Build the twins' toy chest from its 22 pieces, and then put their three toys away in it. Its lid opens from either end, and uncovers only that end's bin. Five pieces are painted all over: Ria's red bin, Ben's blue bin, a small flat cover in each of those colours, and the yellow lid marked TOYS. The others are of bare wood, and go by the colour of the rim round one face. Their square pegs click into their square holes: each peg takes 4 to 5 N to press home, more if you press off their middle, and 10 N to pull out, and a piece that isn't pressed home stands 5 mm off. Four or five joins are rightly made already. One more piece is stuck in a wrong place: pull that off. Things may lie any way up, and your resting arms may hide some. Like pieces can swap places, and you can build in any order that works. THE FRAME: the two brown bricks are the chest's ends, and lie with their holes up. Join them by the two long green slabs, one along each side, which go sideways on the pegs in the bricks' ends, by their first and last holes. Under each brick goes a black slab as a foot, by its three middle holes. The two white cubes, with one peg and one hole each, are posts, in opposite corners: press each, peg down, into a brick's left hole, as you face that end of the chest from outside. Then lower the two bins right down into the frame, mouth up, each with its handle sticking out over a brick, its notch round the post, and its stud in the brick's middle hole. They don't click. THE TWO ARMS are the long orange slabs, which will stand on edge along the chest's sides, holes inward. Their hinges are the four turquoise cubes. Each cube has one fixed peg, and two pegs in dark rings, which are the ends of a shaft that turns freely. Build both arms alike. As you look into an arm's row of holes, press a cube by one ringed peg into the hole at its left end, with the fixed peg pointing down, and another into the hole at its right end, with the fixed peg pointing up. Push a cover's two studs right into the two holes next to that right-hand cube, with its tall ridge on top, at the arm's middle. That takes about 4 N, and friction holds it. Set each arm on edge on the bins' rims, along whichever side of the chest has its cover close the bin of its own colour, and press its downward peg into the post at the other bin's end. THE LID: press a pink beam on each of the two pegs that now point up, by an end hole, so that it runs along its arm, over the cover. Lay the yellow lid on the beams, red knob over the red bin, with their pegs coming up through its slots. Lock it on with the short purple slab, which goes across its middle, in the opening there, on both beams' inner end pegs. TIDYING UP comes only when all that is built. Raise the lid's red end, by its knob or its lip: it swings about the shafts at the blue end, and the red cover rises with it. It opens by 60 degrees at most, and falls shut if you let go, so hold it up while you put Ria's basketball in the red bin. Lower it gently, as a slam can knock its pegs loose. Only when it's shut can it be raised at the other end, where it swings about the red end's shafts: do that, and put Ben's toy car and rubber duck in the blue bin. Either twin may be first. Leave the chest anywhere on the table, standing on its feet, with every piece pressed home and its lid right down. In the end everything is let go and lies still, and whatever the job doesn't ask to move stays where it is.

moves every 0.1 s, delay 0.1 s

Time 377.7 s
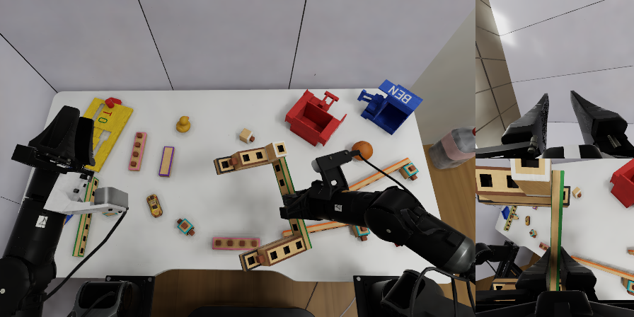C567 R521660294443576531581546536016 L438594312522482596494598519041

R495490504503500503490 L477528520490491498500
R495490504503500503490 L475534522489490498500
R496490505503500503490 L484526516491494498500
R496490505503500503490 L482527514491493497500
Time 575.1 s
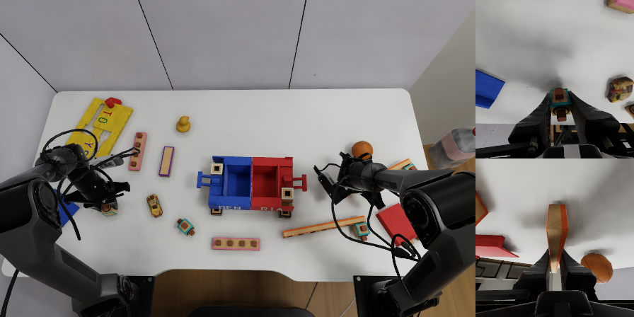C567 R587709323548586518458504591016 L401709305504597476598502521031

R505467498503508502490 L517470511507500500490
R509470497505512501490 L526472519511499500490
R511475497505515501490 L534476527514499500490
R508482499504511501490 L526484521511499500490
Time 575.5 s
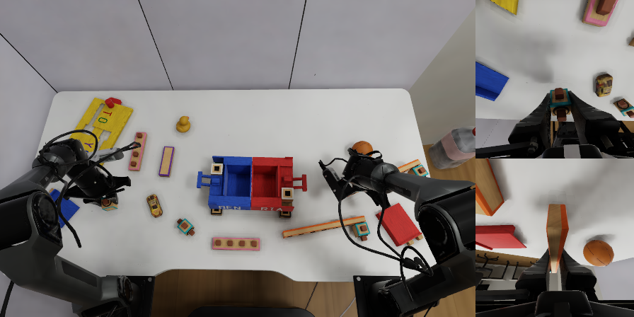C567 R589702321549586516466502594016 L405701308502598482598502521031

R507483498505512501490 L527484521512499499490
R507482497506513501490 L530482524514499498490
R508480495507515501490 L537479526516498497490
R506484498505512501490 L528484520512498497490
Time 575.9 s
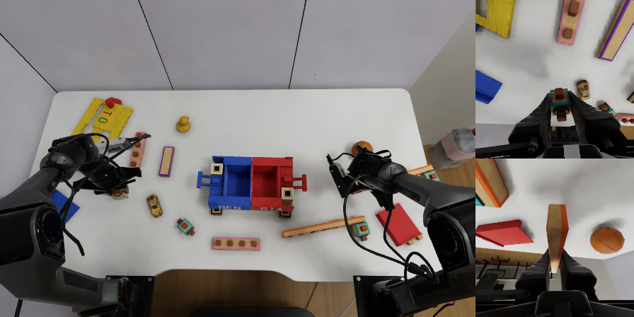C567 R592697319551585512478499597016 L413697315502600493598499521031

R505484497505512502490 L529483517512498496490
R505483496506514502490 L533481517513499496490
R506481494507516502490 L539477519515499495490
R504485497506512502490 L530483513511499496490
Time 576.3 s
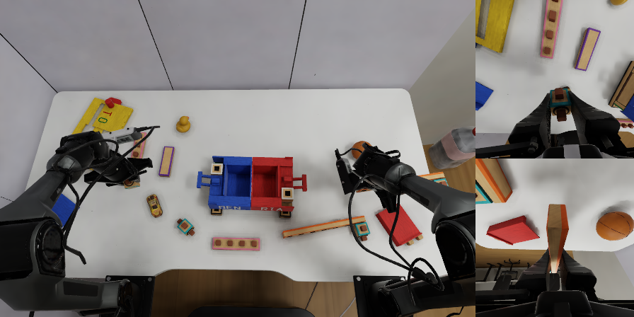C567 R594694316552585508491496599016 L422692321505600506597494522031

R503485496506512502490 L531482510511499494490
R503484495507513503490 L534480509512499493490
R503481493507516503490 L541476510513499492490
R502485496506512502490 L531482508510499494490
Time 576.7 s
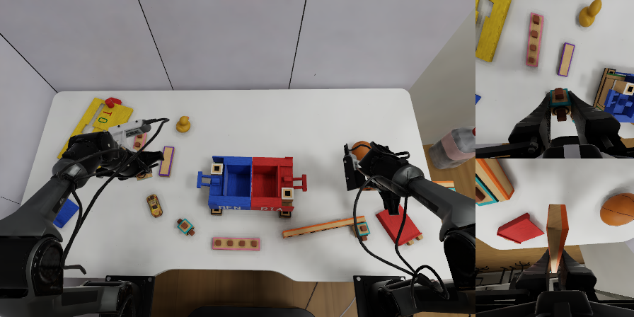C567 R596690313552586505504491600016 L431686325509598518597487522031

R501485495506512503490 L531481505510499493490
R500484494507513503490 L534477504510499491490
R500482493507515504490 L540473504512499489490
R499486496506511503490 L530479503509499492490
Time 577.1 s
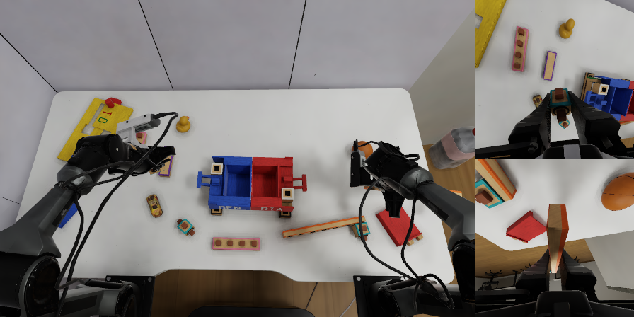C567 R597686310551586502517487598016 L441680327515595528596479521030

R498487496506511504490 L530479500509499491490
R496486495508512505490 L533476498509499490490
R496483494509514505490 L539471497510500488490
R496486496507511504490 L530477498508500490490
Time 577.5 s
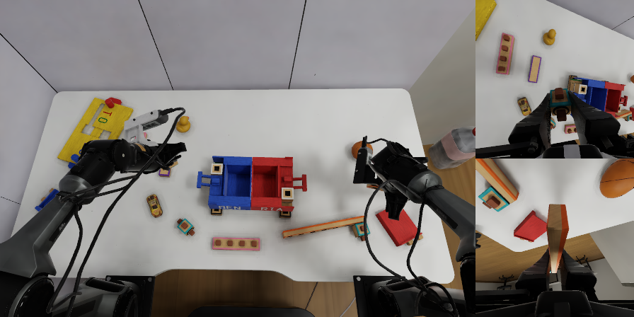C567 R597683306548588501530483594016 L451674328522590536593469519030

R495487497507511505490 L529477496507500489490
R493486497508511506490 L532474494508500488490
R492484497510513507490 L537469491508500486490
R493487499508510505490 L528476494507499489490
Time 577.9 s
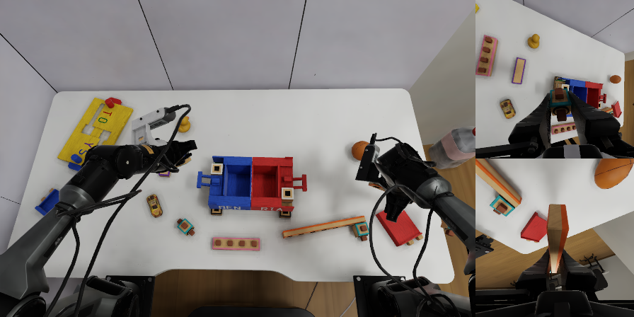C567 R596680304544590500541480589016 L460667327532585543590459516030

R492488500508510506490 L526475491506500489490
R489487501510510507490 L528473489506500487490
R487485501511511509490 L534468485506501485490
R490487502509508507490 L525475489505500488490
